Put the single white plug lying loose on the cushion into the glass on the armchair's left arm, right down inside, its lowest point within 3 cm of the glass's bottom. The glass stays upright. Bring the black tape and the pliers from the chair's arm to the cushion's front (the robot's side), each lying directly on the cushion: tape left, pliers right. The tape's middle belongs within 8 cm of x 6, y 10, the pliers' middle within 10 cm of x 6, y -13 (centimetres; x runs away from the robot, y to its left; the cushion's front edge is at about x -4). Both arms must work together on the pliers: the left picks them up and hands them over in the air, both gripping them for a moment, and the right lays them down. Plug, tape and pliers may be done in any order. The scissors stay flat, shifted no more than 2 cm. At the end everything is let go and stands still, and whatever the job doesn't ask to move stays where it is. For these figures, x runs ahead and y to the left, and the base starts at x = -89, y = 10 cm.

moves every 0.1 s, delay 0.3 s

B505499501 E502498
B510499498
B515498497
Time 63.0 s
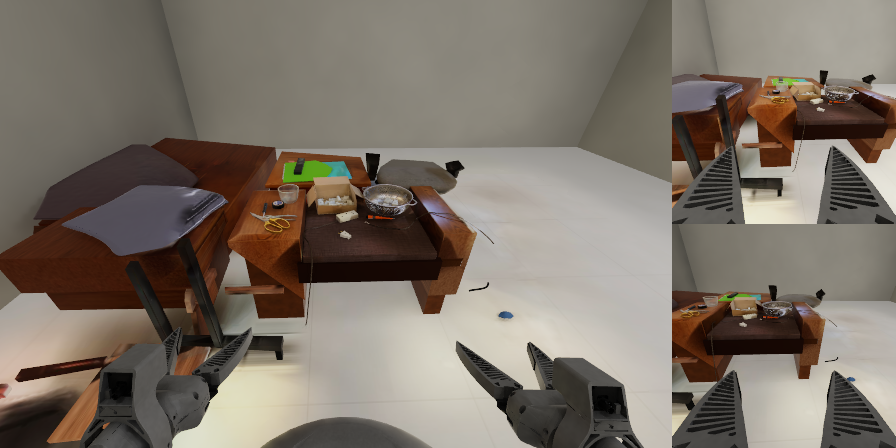C533 R574615325501539592600498499119e552562165 L446611328503533594600497497119e458563165 E500533

B519497496
B521497496
B521496496
B522495496
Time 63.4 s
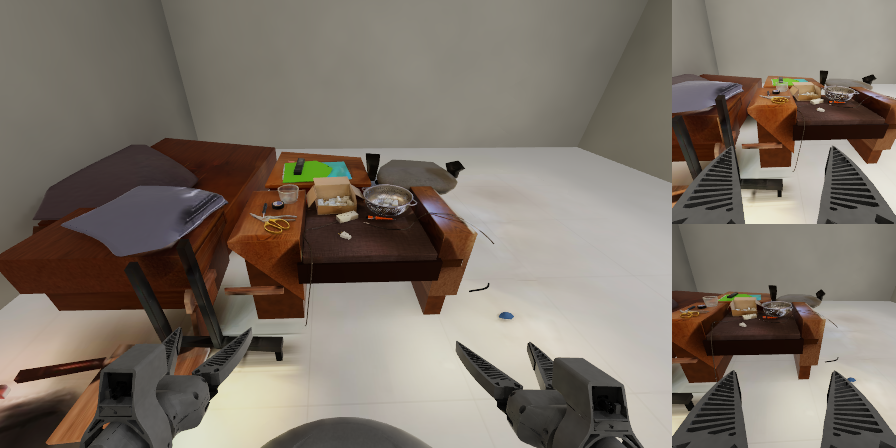C533 R574615326501539592600498499119e552562166 L446611329503533594600497497119e458563166 E500533

B522495496
B522495495
B522495495
B522495495
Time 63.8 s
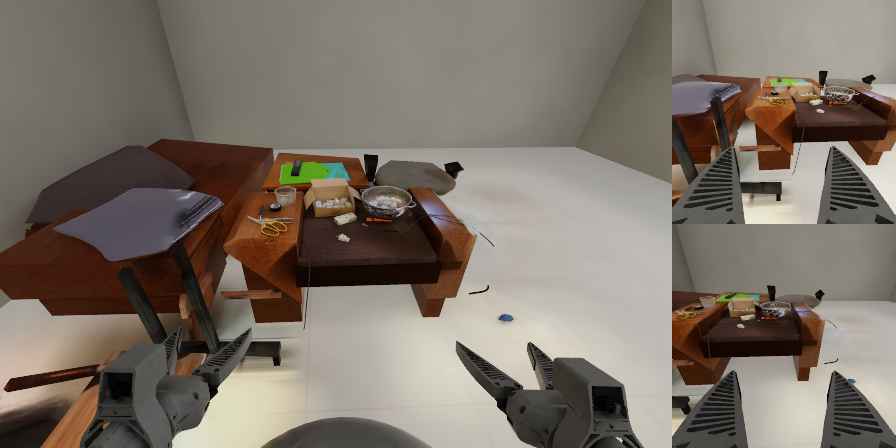C532 R570615328501539592600498500119e549562168 L442611331503533594600497498119e455564168 E500533

B522495495
B522495495
B522495495
B522495496
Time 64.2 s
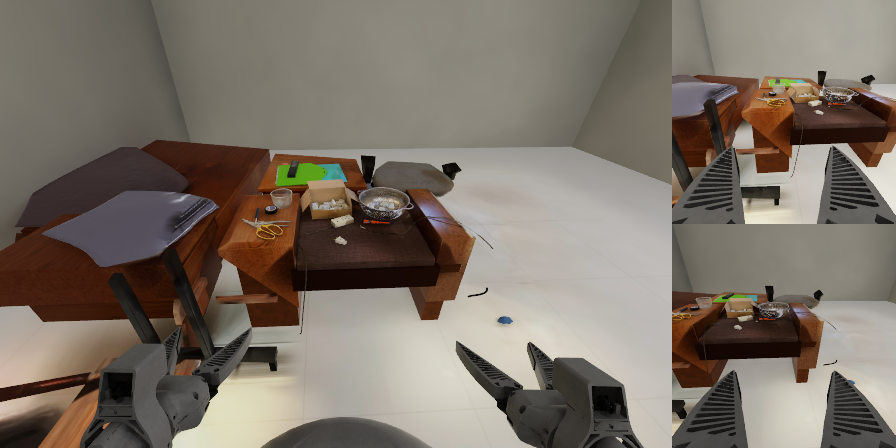C532 R573614328501539592600498499119e551561169 L446610332503533594600497497119e458563169 E500533

B522495496
B522495496
B522495495
B522495495
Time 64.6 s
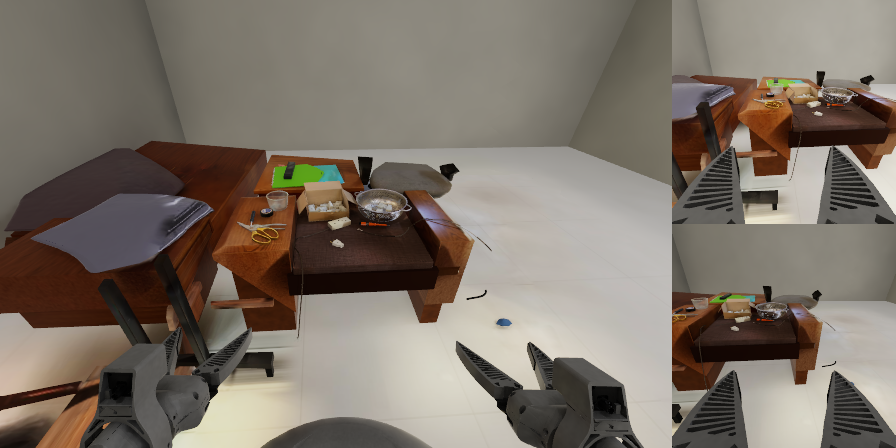C533 R570619325501539592600498499119e549566165 L443615328503533594600497498119e455567165 E500533

B522495495
B522495495
B522495495
B522495495
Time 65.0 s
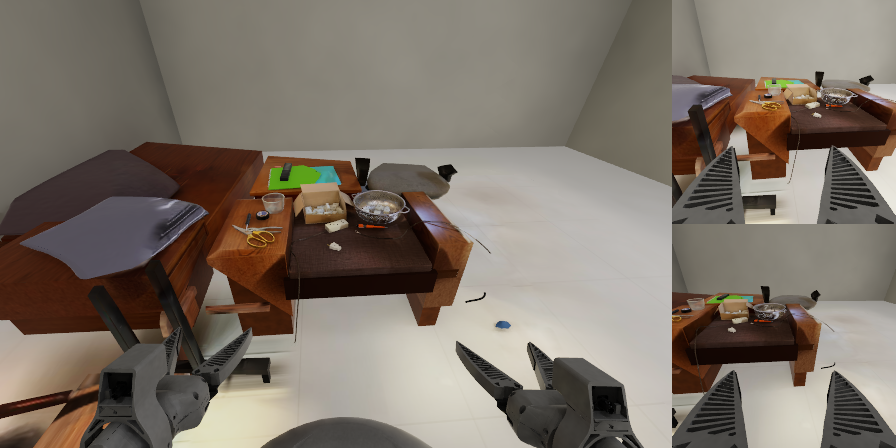C532 R572614329501539592600498500119e552561169 L445610331503533594600497498119e458562169 E500533

B522495496
B522496496
B522496496
B523495495
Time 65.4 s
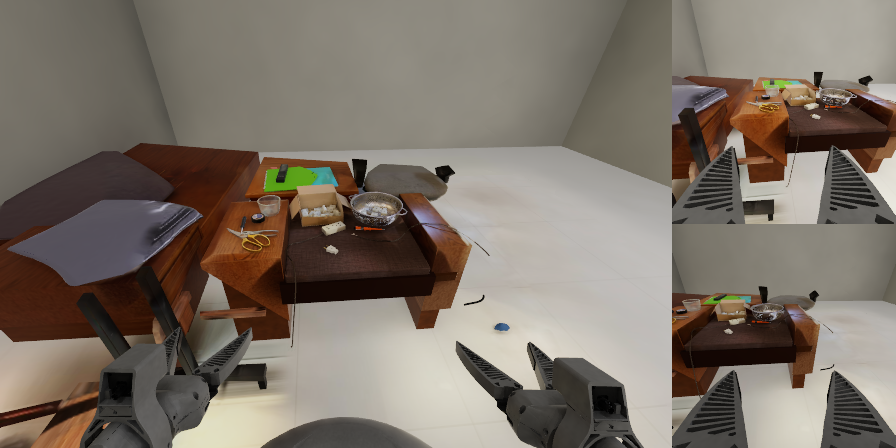C533 R571619327501539592600498499119e550566167 L444615330503533594600497498119e456567167 E500533

B523495495
B523495495
B522495495
B522495496
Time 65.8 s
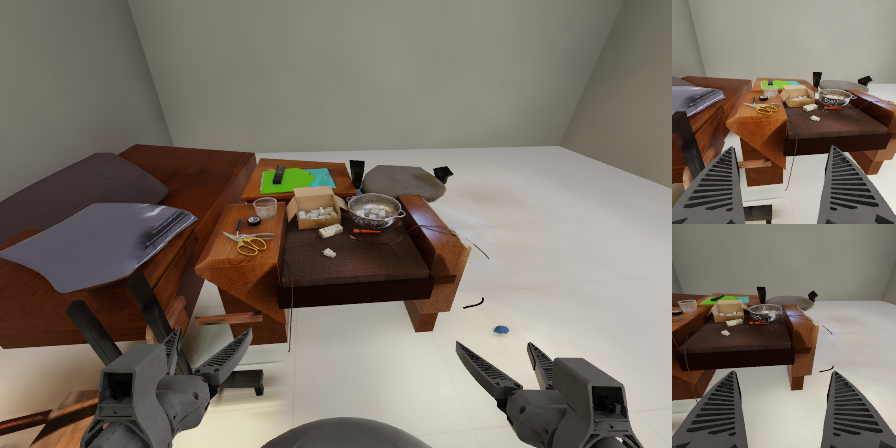C532 R573612327502539592600498499119e550559167 L445608331504533594600497497119e457561168 E500533

B522495495
B522495495
B522495495
B522495496
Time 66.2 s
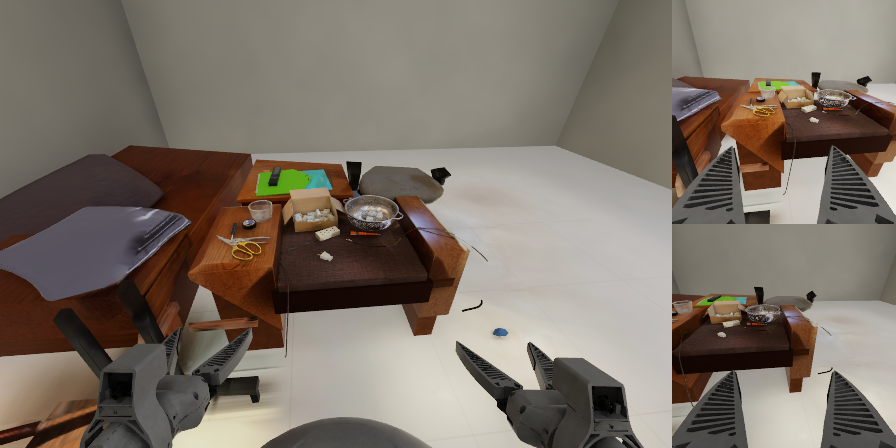C533 R572616327501539592600498499119e550563167 L445611330503533594600497497119e457564167 E500533

B522495496
B522495495
B522496495
B523496495
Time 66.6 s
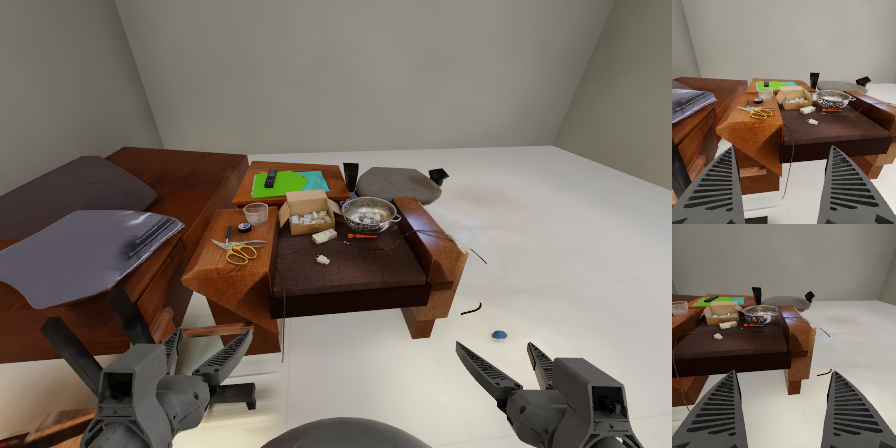C532 R570614330502539592600498499119e548561170 L443610333504533594600497497119e454562171 E500533

B523496495
B523495495
B522495496
B522495496
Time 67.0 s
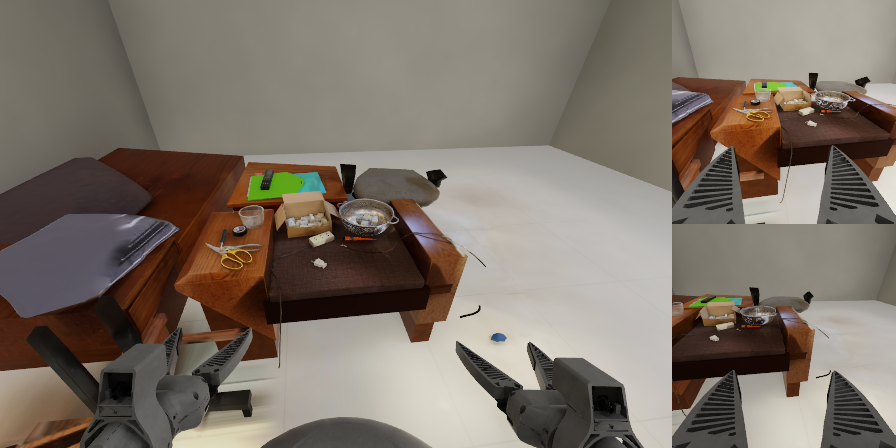C532 R573615330502539592600498499119e550562170 L445611334504533594600497497119e457563171 E500533

B522495496
B522495495
B522495495
B522495495
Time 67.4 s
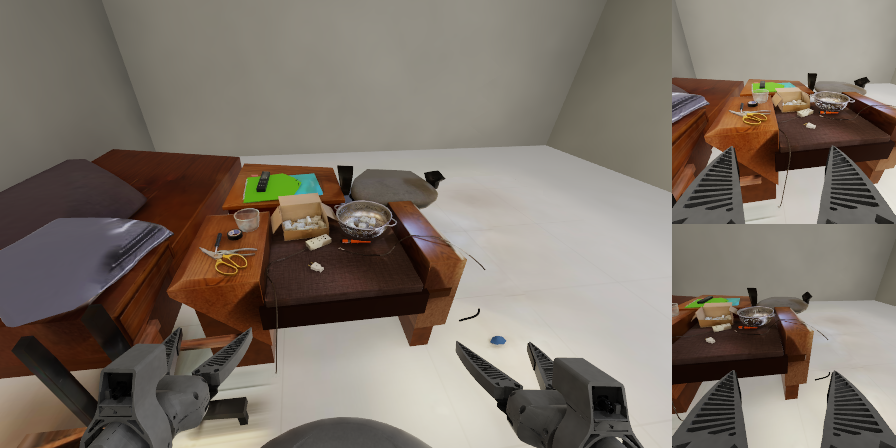C532 R573616326502539592600498499119e550562167 L446611330504533594600497497119e457564168 E500533

B522495495
B522495495
B523496495
B523496496
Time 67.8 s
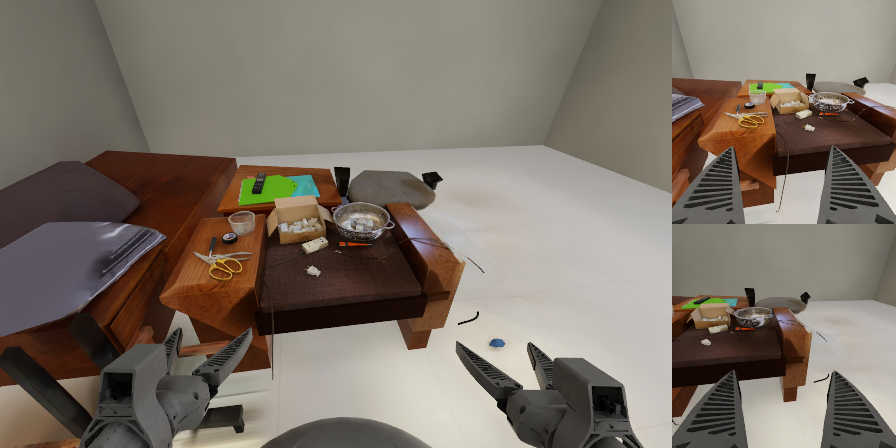C533 R573614327501539592600498499119e552561167 L446610330503533594600497498119e458563167 E500533

B523496496
B523495495
B522495495
B522495495
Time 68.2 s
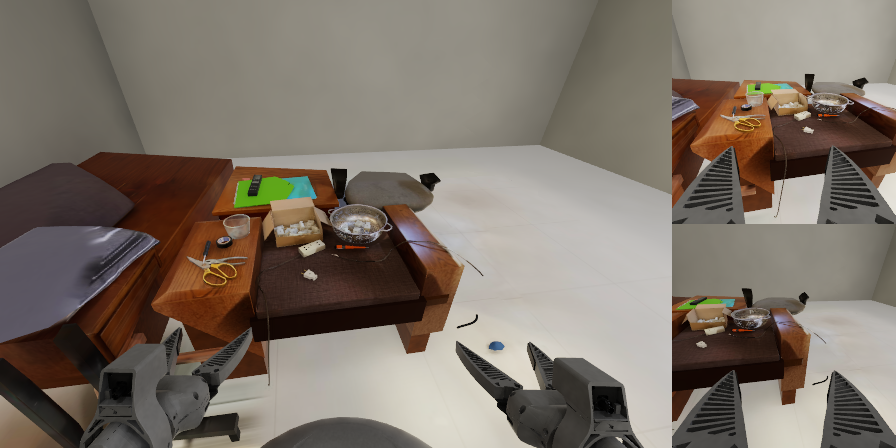C533 R572615328501539592600498500119e551562168 L444611331503533594600497498119e457563168 E500533

B522495495
B522495496
B522495496
B522495495
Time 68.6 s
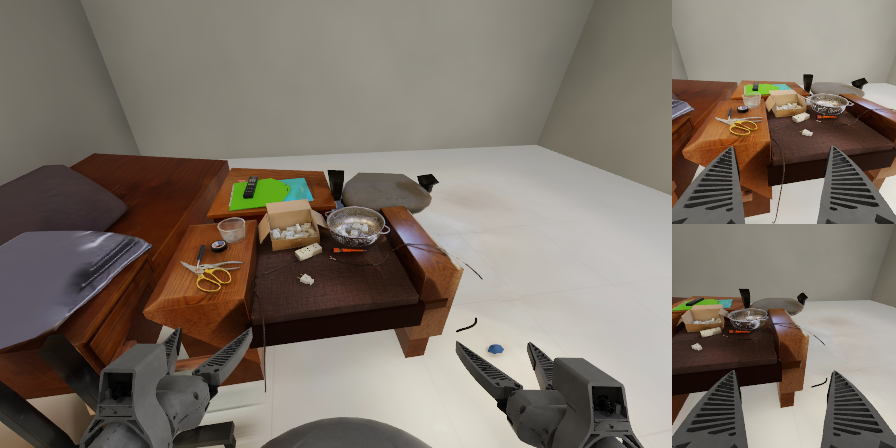C533 R573617330501539592600498500119e552564171 L445613333503533594600497498119e458565170 E500533

B522496495
B522496495
B522496495
B523495495
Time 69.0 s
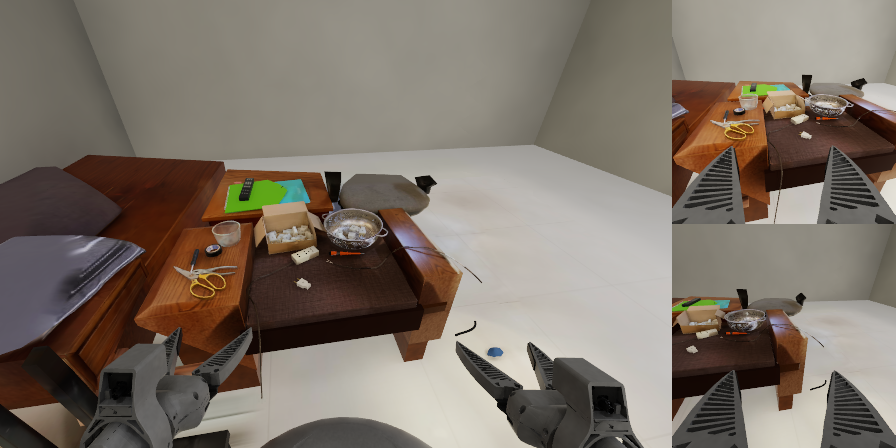C533 R573616326501539592600498500119e553563166 L446611328502533594600497498119e459564165 E500533

B523495496
B523495496
B523495496
B522495495
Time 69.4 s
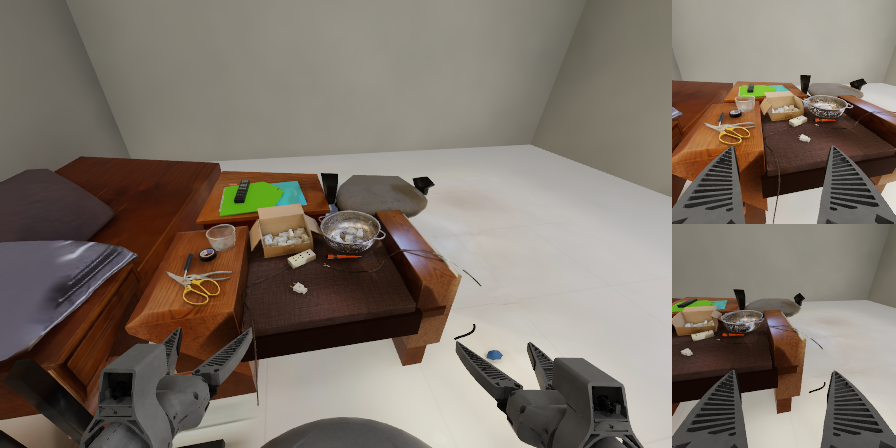C533 R571616323501539592600498500119e550562163 L443611325503533594600497498119e456564162 E500533

B522495495
B522496495
B522496495
B522496495
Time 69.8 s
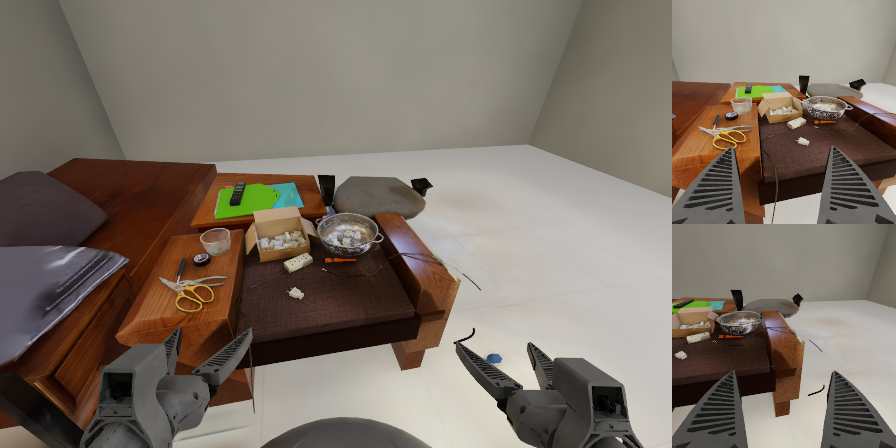C533 R574615328502539592600498499119e551562168 L446611331504533594600497497119e457563169 E500533

B522495495
B523495495
B523495496
B523495496
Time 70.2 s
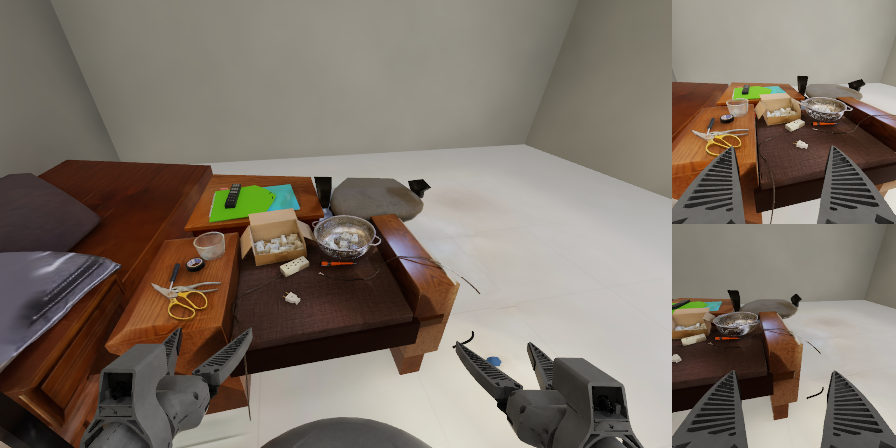C532 R578616328502539592600498499119e555563169 L450612332504533594600497497119e461564169 E500533

B523496495
B522496495
B522496495
B522496495
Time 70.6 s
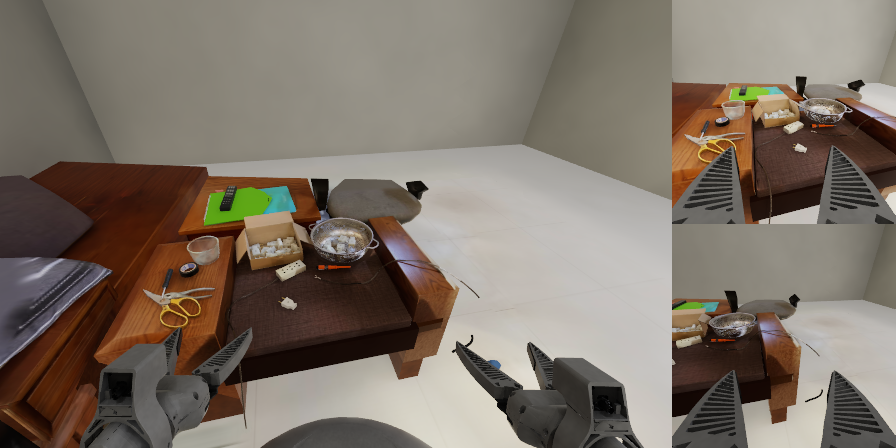C533 R573614328501539592600498500119e552561168 L445610330503533594600497498119e458562167 E500533

B522495496
B522495496
B522495495
B523495495
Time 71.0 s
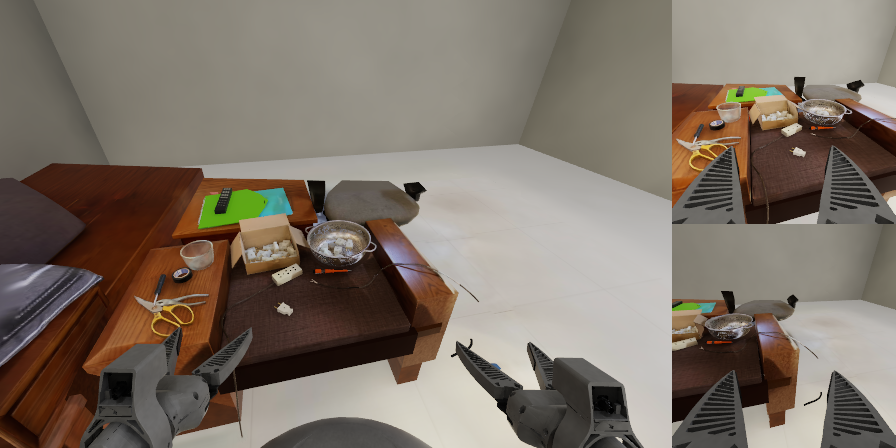C532 R572613324502539592600498499119e549560164 L444608328504533594600497497119e456561165 E500533

B523495495
B518496497
B513497498
B508498499
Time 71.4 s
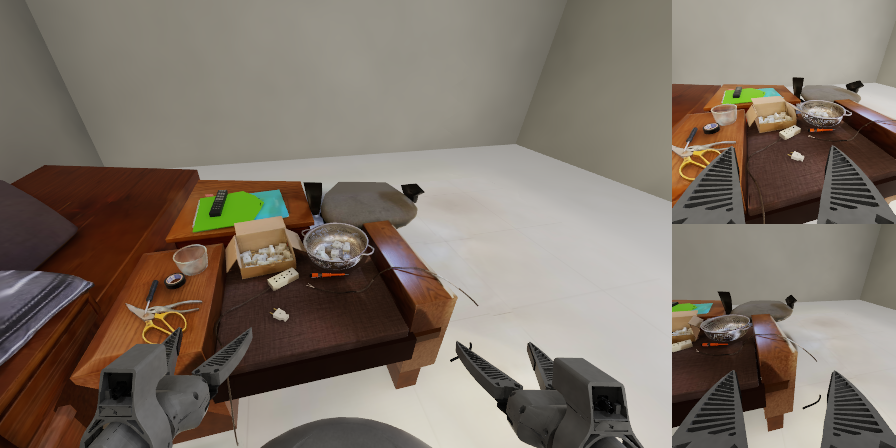C532 R573615328502539592600498499119e550562168 L445611331504533594600497497119e456563168 E500533

hold
hold
hold
hold
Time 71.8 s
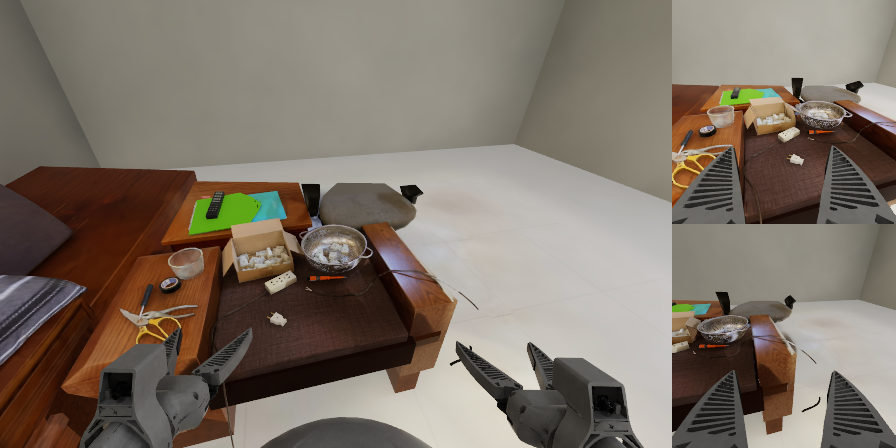C533 R572611328501539592600498500119e551558168 L444607330503533594600497498119e457559168 E500533

R496500502500499500460 L496500504498502502460
R491500504499497500460 L491501508496504504460
R487499506499496500460 L486499516495507507460e457535518
R487498507500495499471 L483498520493510508477e442546531
R483498509500494499481 L484497524492512510487
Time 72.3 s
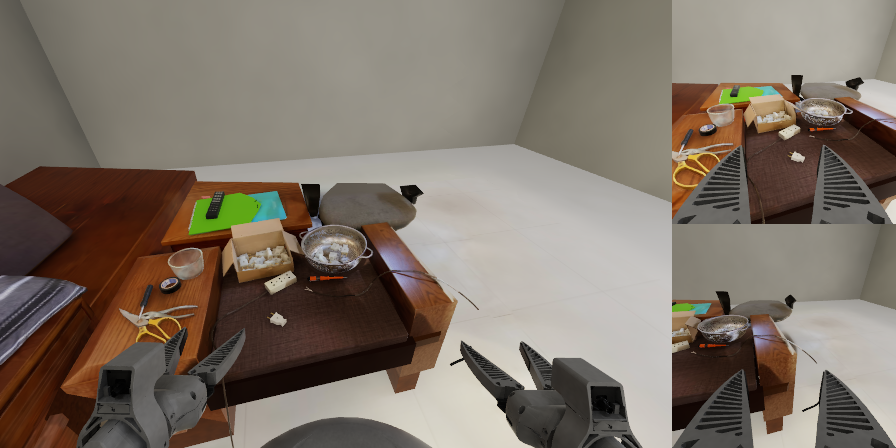C533 R570611328499540592600499501074e552559168 L442608331504537593600500496075e452564171 E500533

R481498511499493499500 L483496526492512510500
R478497512499493500500 L482497527491512510500
R478496512500493500500 L481499526491512510500
R476496513500492499500 L480500525491512510500
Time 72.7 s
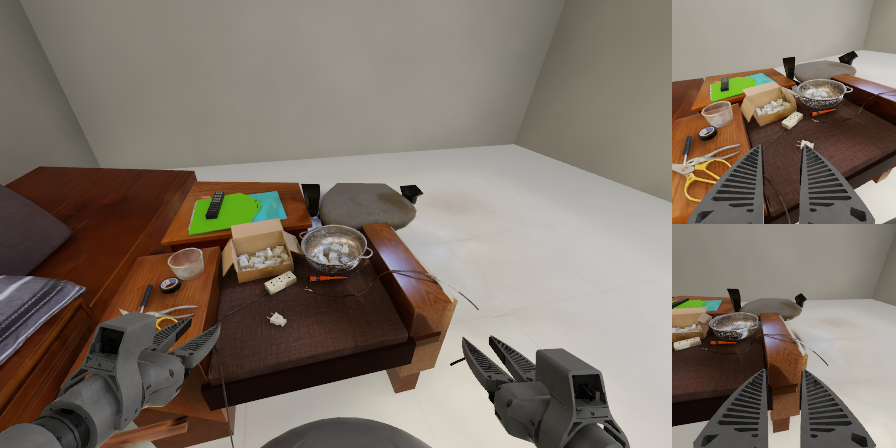C533 R564612331493541591600498509044e555564170 L433610338512550586597511480051e430578185 E500533

R474497514499491499500 L479502523490513510500
R473496514499491499500 L479503522490513510500
R474496514500491500500 L478504521490512510500
R474496514500491500500 L479505519489512510500
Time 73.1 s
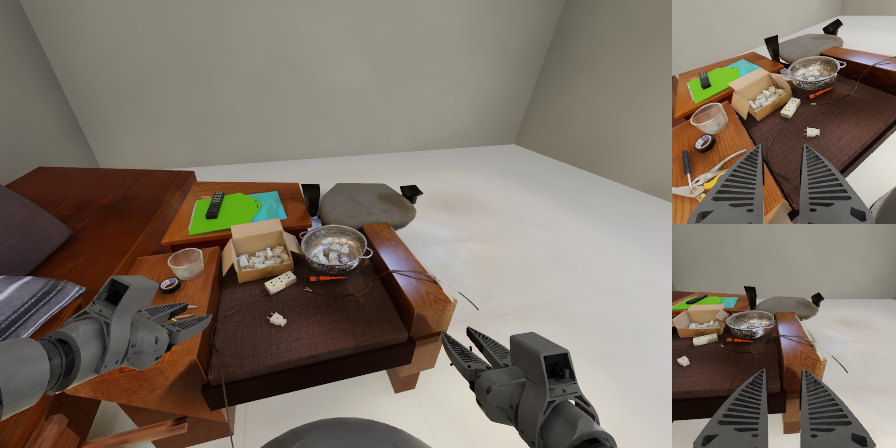C533 R555612335483543588598498520044e560572175 L426612346519565574590519461051e403579209 E500533

R475497514499491499500 L480506518489513509500
R473496514499491499500 L481506519490513509500
R473495515499491500500 L481507518490513508500
R474495515499491500500 L482506517490514508500e485443540
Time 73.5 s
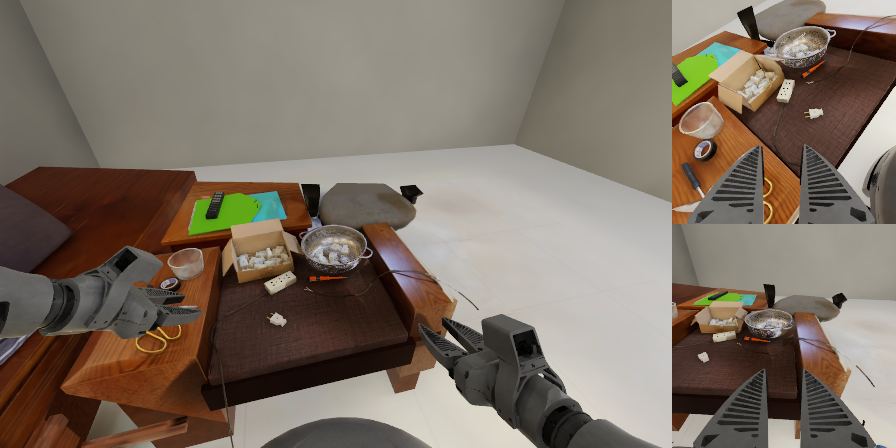C533 R545611340473546585595498532044e566583185 L418615353522578559579521443051e385563228 E500533

R475496515500492499500e517523538 L481506517490514508500e491442542
R475496514500492499500e516520538 L480507517491514508500
R476497514499491499500 L482503519492514506500
R475497514499491499500 L483499520494513505500
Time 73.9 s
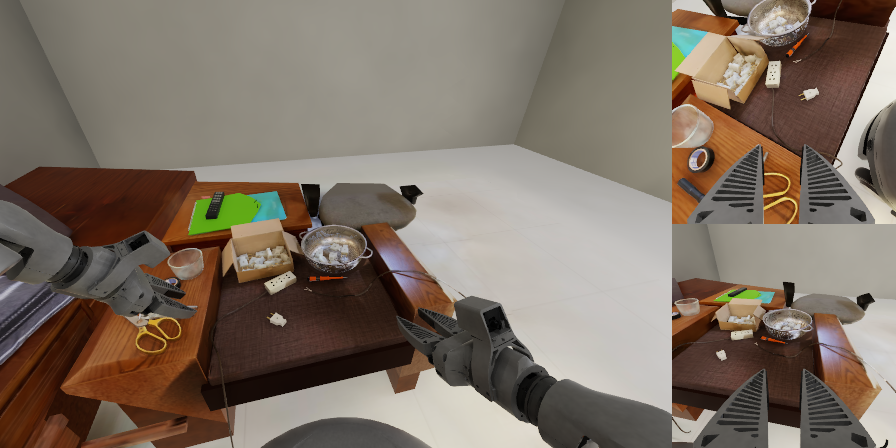C532 R534611345463547580590498543044e572594199 L413621358524589540564516425051e379544244 E500533

R475497515500491499500 L480488526498512505500e503491531
R475497514500491499500 L486485527500513503500e503510528
R476497514499492499500 L496490525499513500500
R476496515499492500500 L497498518498512500500
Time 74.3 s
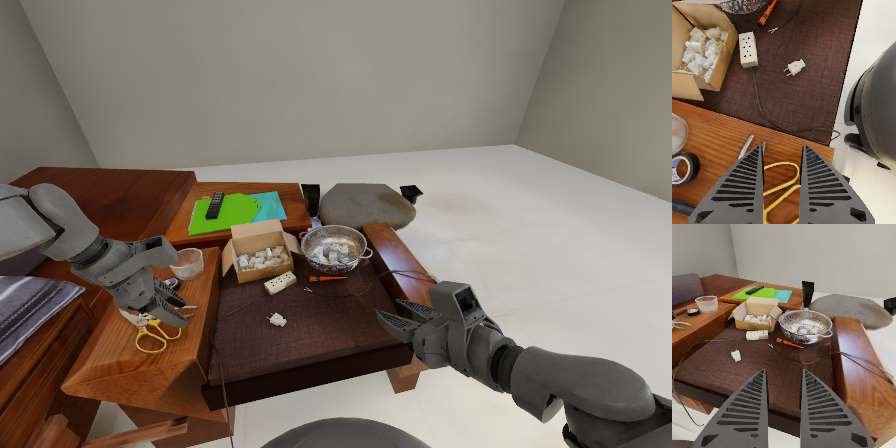C532 R522610350453550573583498555044e577601217 L405629360523595520545508411051e380532261 E500533

R476496515499492500500 L496495520500511500500
R487497510500495499500 L496489517502506500500
R489497509500496499500e508500525 L496488516502506500500
R485499508499494500500 L497501507499507500500
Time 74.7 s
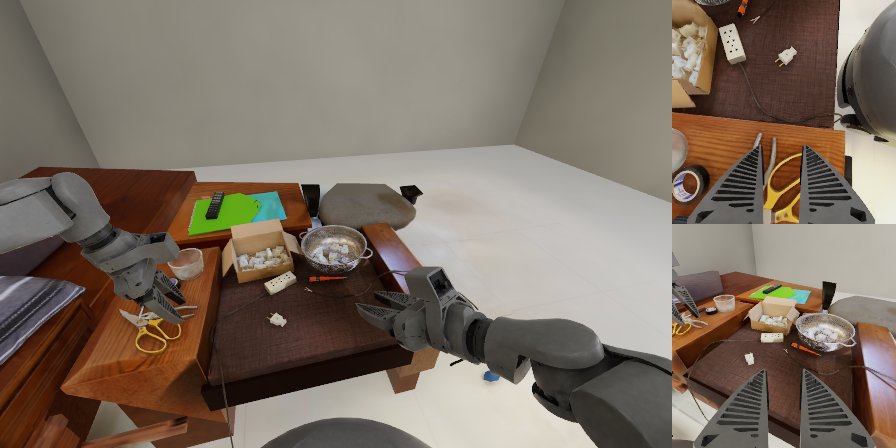C532 R513610354446551566577499564044e579604231 L404631364525596511531503405051e381532271 E500533

R487499510500495499500 L496493514501507500500
R492499506 L499492511501504500500
R493499504500498500500 L500492511501504500500
R492500504499497500500 L500499506500505500500
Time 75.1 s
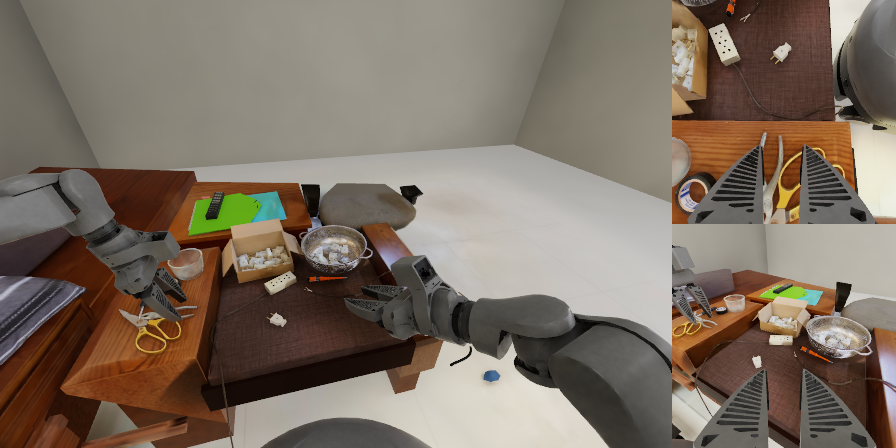C532 R508610357442552563573499568044e581604240 L402633365525597507523501403051e382529276 E500533

R492499504499497500500 L500496509501505500500
R494499504500498499500 L500499506500504500500
R494500502500498499500 L500498505
R495500503500498500500e508497510 L500498505500503500500
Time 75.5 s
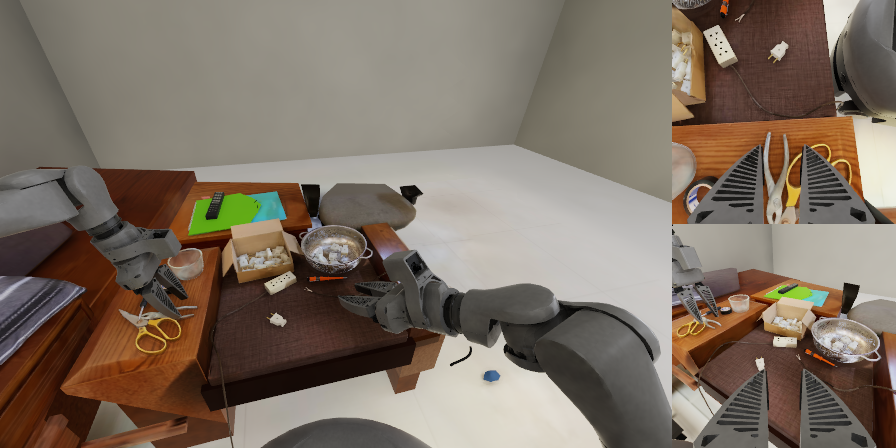C532 R506609358440552560571500571044e581604245 L401633367525597505517501402051e384527280 E500533

R495500503e509497510 L500501502499503500500
R498498506500499499500 L501497506500503500500
R498498504 L501498505
R499499502 L501497504
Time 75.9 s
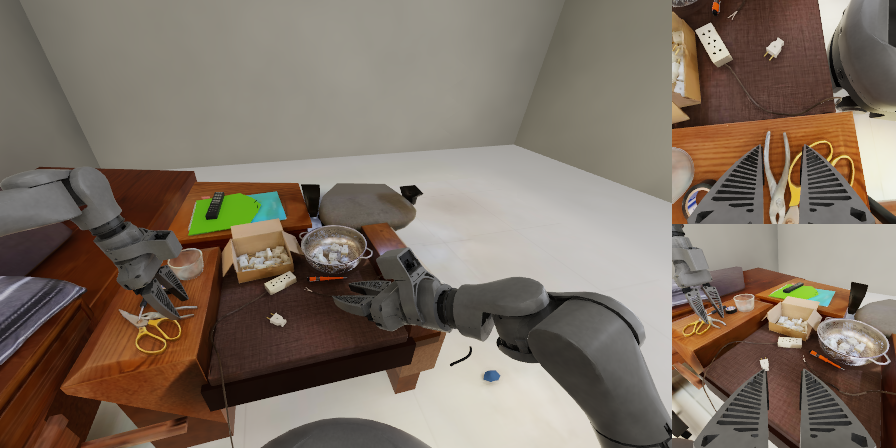C532 R503610359439553558569500572044e582604248 L401634368525597503514499401051e385525283 E500533

hold
hold
hold
hold
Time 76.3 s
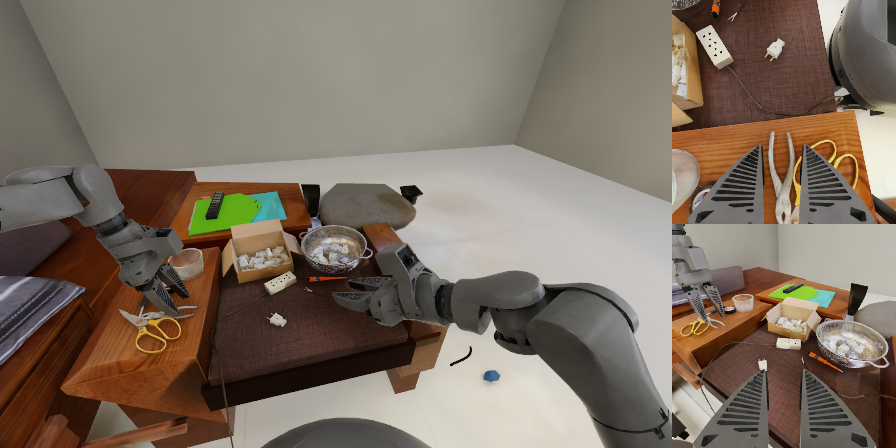C532 R503609360439553558569500573044e583603250 L401633369524597502512499401051e386525285 E500533

L502508502
L503516504500499499500
L504519503
L503517500
L503510499
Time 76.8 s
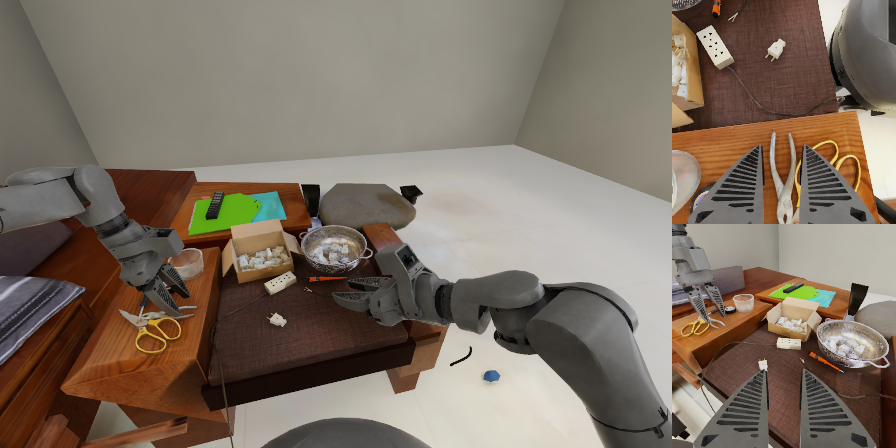C532 R503609360439553558568500573044e583603251 L402636370525597503513500401051e386525286 E500533

L501504499e501496502
Le501495502
L500498502
hold
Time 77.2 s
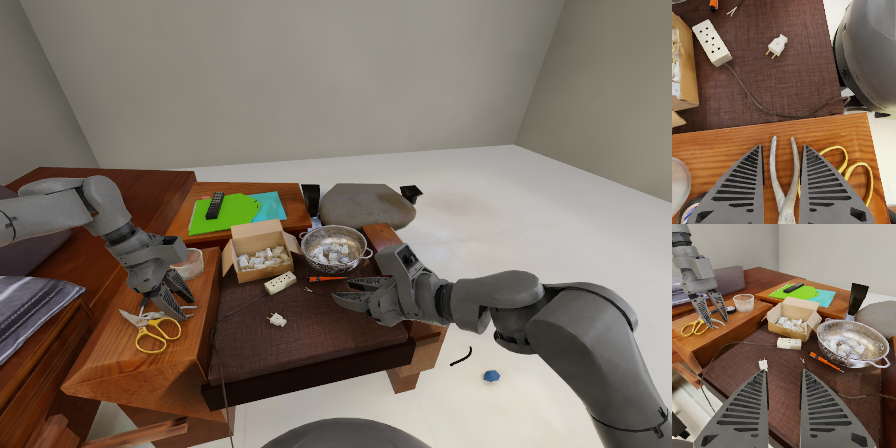C532 R503609360438553558568500573044e583603251 L402640370525597502513499401051e387527288 E500533

hold
hold
hold
L500502500500500500460
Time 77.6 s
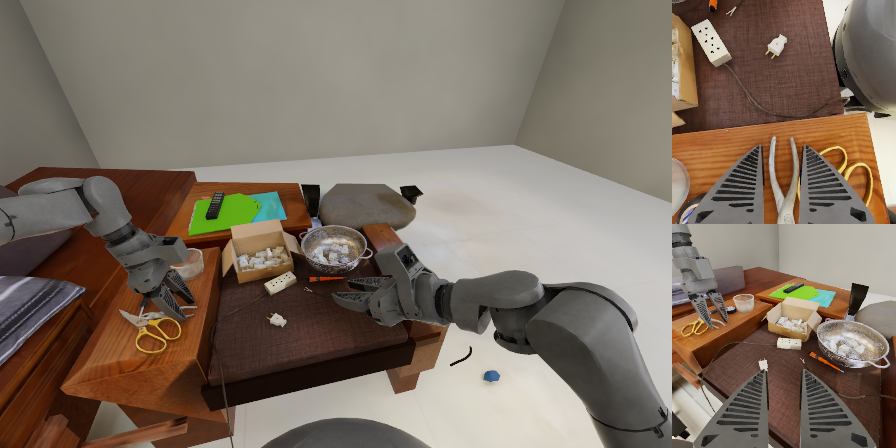C532 R503609360438553558568500573044e583603251 L402640370525597503513499401051e388526288 E500533

L500504500500500500460
L500503500500500500470
L500502500500500500478
L500502499500500500478
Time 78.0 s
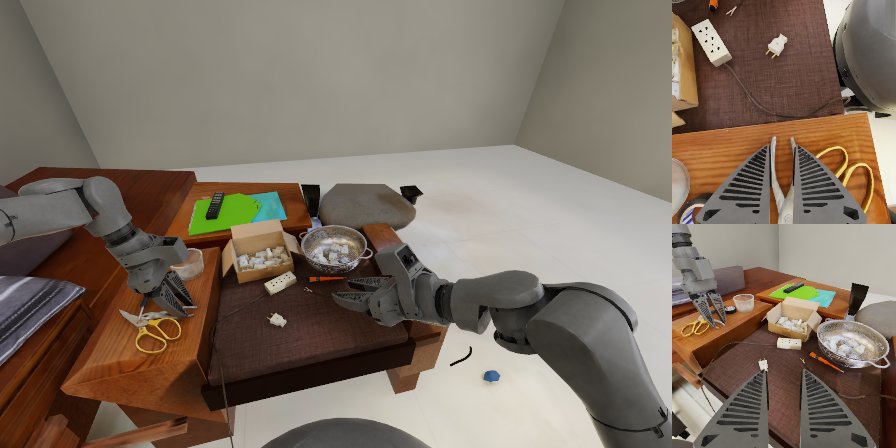C532 R503609360438553558568500573044e583603251 L402640370525597503513500401023e387526288 E500533

L500503499500500500478
L500503499
L500502499
L500502499
L500502499
L500502499
L500502499
R498500500 L500491499
R496501500 L500480499499498500490
R495500501 L500474501499488499490
R496499502501501499500 L500473504500480498490
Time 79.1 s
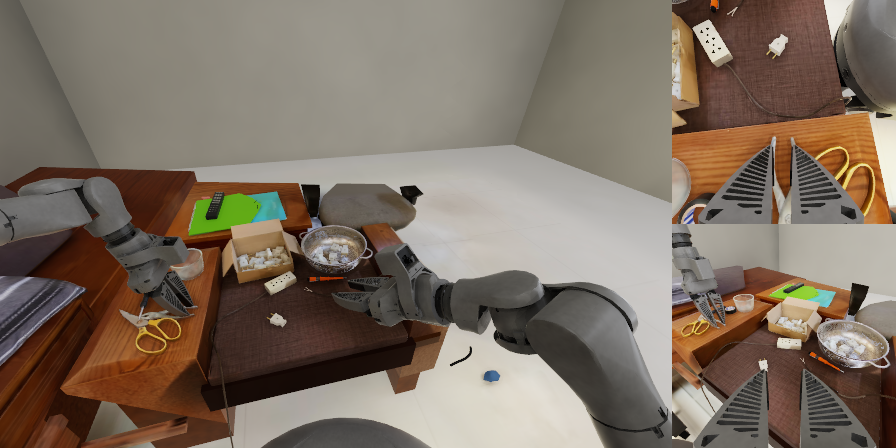C532 R502609359438554557568500573044e582603251 L403638370525597502513499401023e387525286 E500533

R497499503 L504479505500477498490
R496498503e501499506 L509483507499476498490
R496498503e501499507 L515490508499476498490
R497499503501501499500 L519495510499476498490
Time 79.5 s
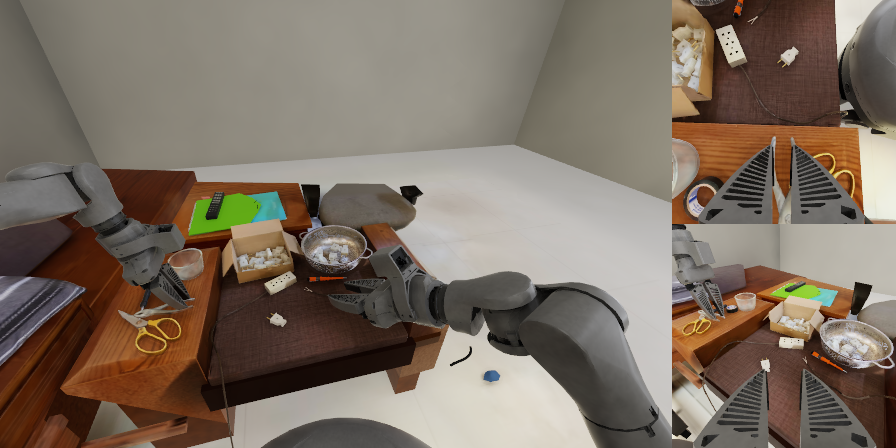C532 R500610359439554558568499573044e582603252 L404630370527596508535498406023e385522284 E500533

R495498502 L521498508499476498490
R494498502501501499500 L523499508498477498490
R495498502e507496513 L520501505498479498490
R494499501500501498500e509495514 L518502504498481498490
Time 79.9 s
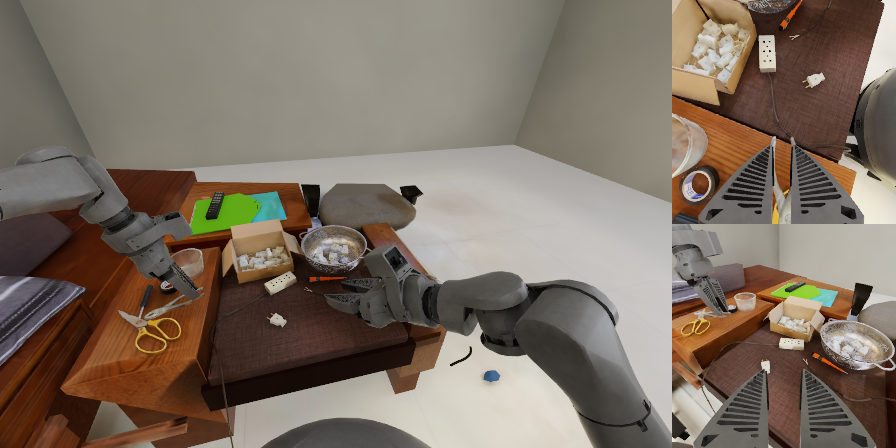C532 R498610359440554558569498573044e582603254 L413627375526595518569495427023e385521283 E500533

R497498506501502498500 L514504501498485499490e504502507
R496498505 L512504501498488499490e504502507
R493499502501501499500 L508497506499489499490
R493499502501501498500e504496514 L508499504499490499490
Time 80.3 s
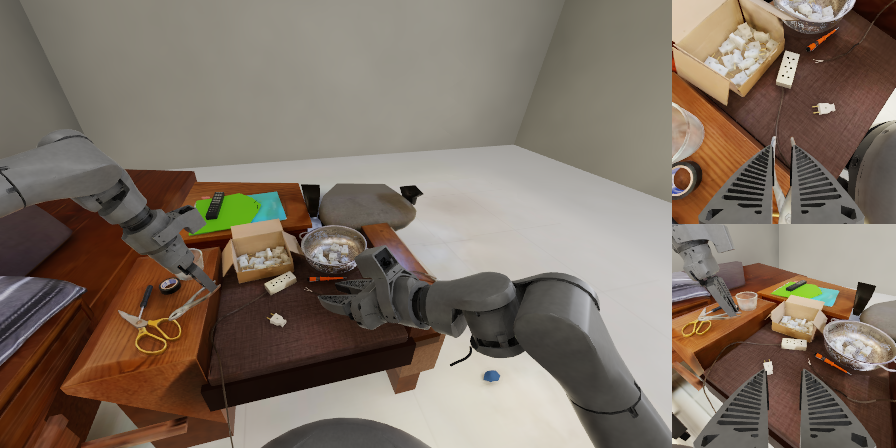C532 R495610359441555559569497572044e583602257 L420628377524595521583491445023e386523285 E500533

R493498503501501498500e504495515 L508504501498491499490
R495497506501502498500 L508504501498491499490
R492497505 L508503501499491499490e502498505
R491497504501502499500 L507500504500491500490e502495504
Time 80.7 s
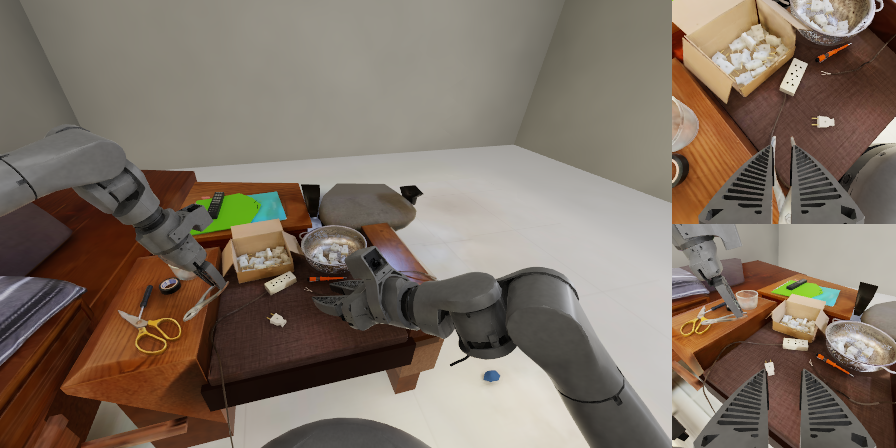C532 R492611359443557559570495572044e582602260 L424626380522594525590489459023e387524287 E500533

R490498502 L505494510501490500490
R490498503501501498500e496497513 L507494510501489499490
R489498502e496496515 L510498508500488499490
R490495506502502498500 L510500507500488499490
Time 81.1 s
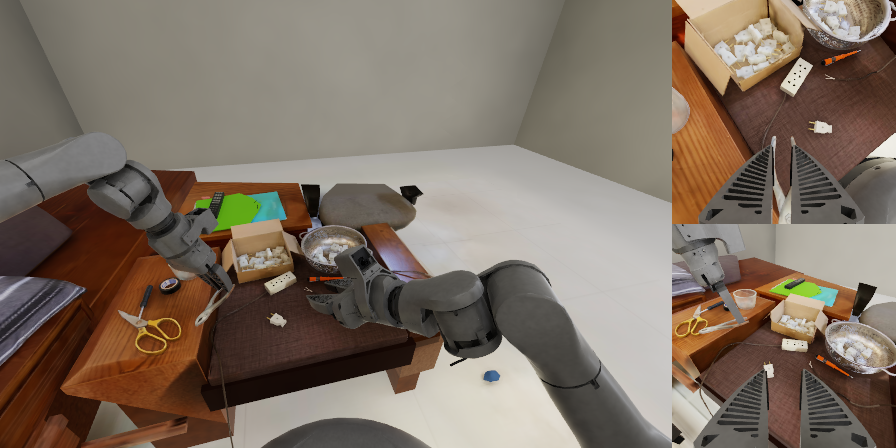C532 R487611359445558561571493570044e580601265 L428627380520594526596488473023e388525289 E500533

R488497505501502498500 L513499509500485498490e502495504
R486498504501502498500 L516497510500483498490e503495505
R485500507501502498500 L517490517502481498490
R482501507501502498500 L520493515501480498490
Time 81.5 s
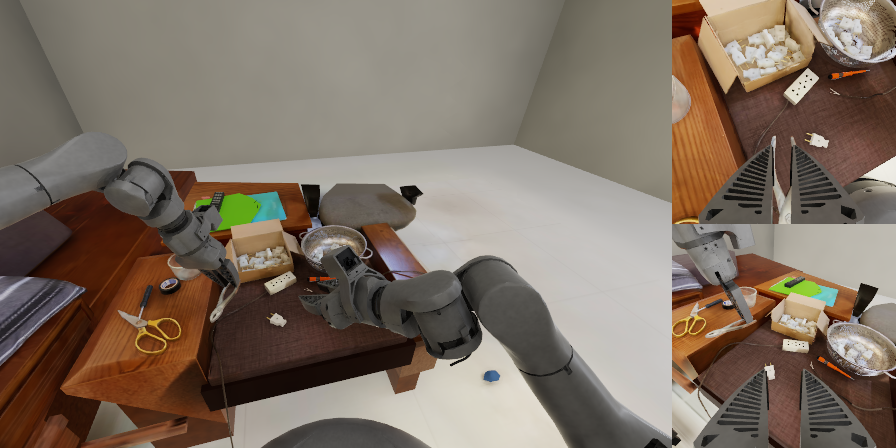C532 R483611359448559561571491569044e577600269 L433629380517595527598485490023e389525290 E500533

R483502508501502497500 L520498510500481498490
R483502508501502497500e487495515 L519499508500482498490
R486504512501502497500e492494516 L519500508499482498490e509483513
R489505517502503498500 L519491514501482498490
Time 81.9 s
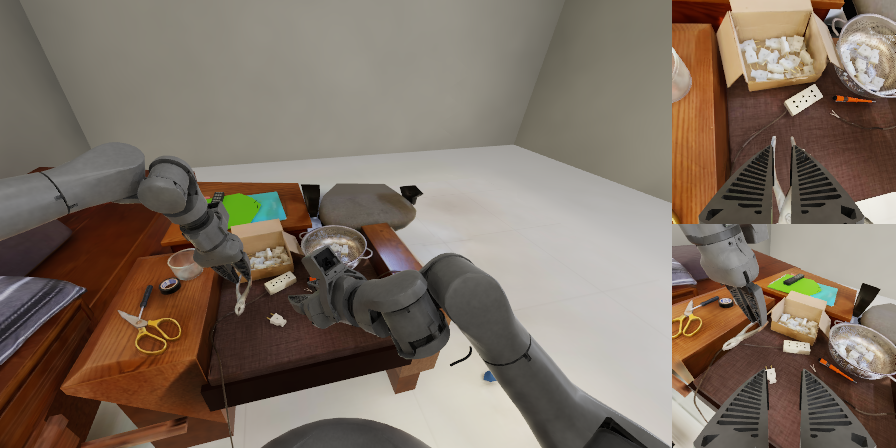C532 R477613361452561563573487567044e571600273 L440626386511594532597483518023e391524292 E500533

R490506517502503498500 L519481522503482498490
R489507514501503498500 L520483520503482497490
R491504512501502498500 L518485518503485498490
R494502509e498494511 L516490512502487499490e517483514
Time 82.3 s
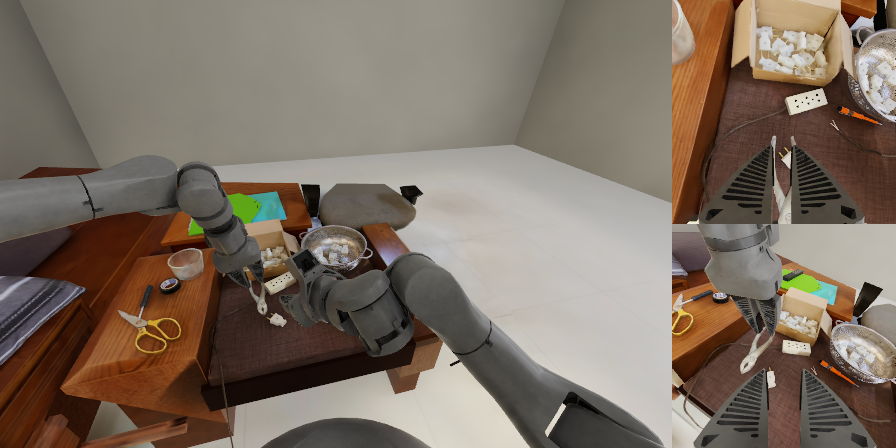C532 R472617366457562565574482565044e567598278 L446629386505595530588482543023e395519298 E500533

R496501509501501499500e501495510 L513492510501490499490
R499502510 L512490511502492499490
R498500506 L506495506501496499490
R498498503 L502497503
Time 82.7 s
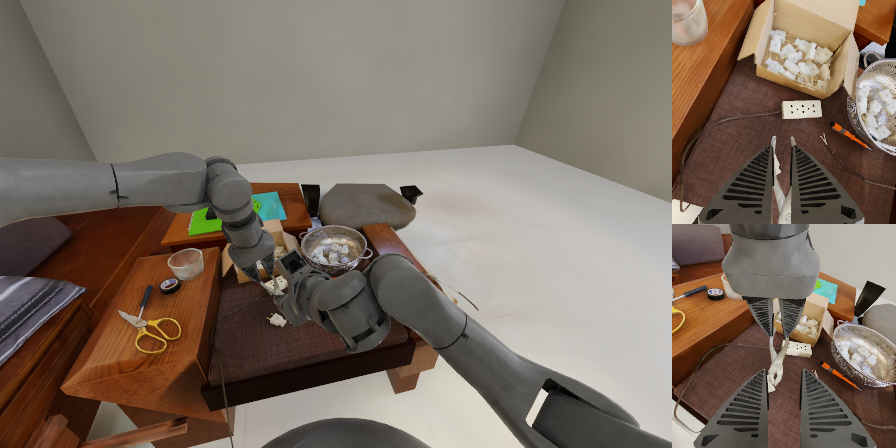C532 R469620369460563566574479564044e564597280 L452627390501595532578480559023e400513303 E500533

R499498502 L501498502
R499498502 L501498502
R499498501 L501498502
L501498502
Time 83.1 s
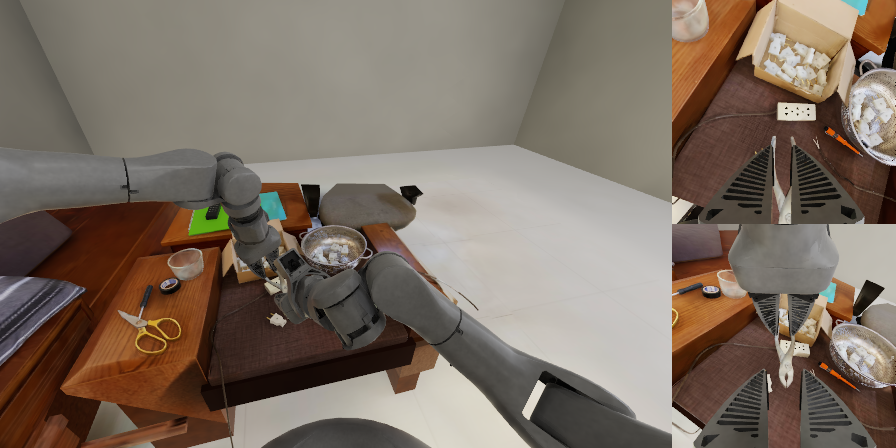C532 R469620370460563567574479564044e564596281 L454626391500595532575479562023e402512304 E500533

L500499502
L500499501
hold
hold
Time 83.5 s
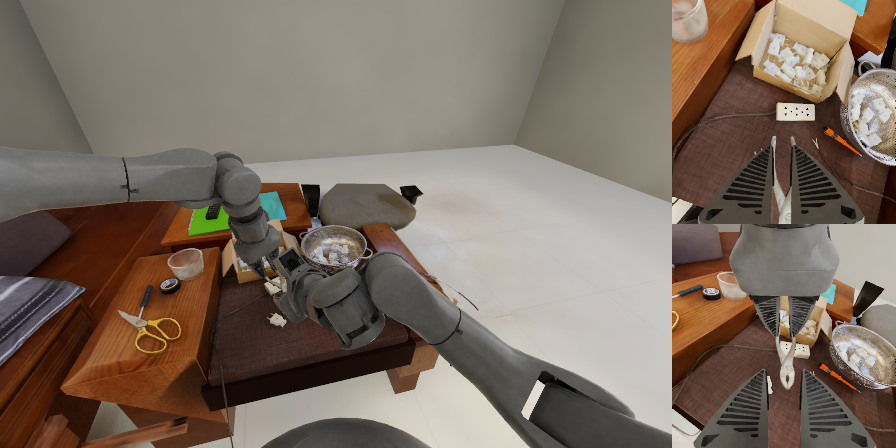C532 R469620370460563567574479564044e564596282 L454626392500595533576478562023e402512304 E500533

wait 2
R497508508
R494515516
R495516517
R496513516
R498508509
R500502504
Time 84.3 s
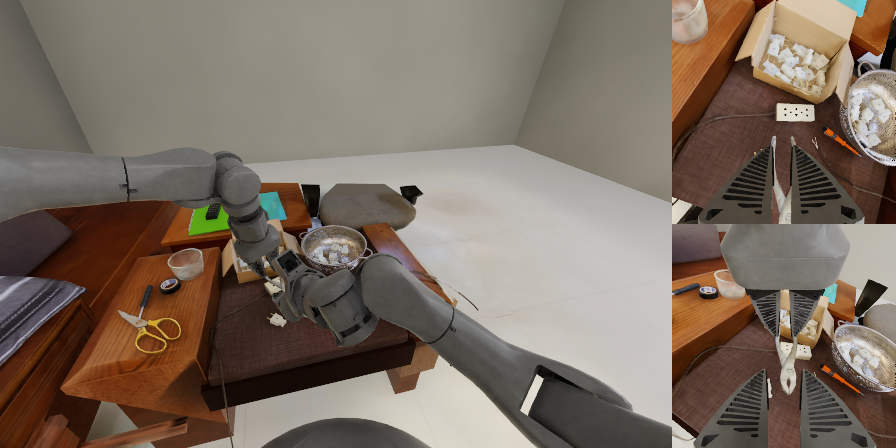C532 R466625375460563567574480564044e565595283 L454626392500595533576478562023e402512304 E500533

hold
hold
hold
R500502499
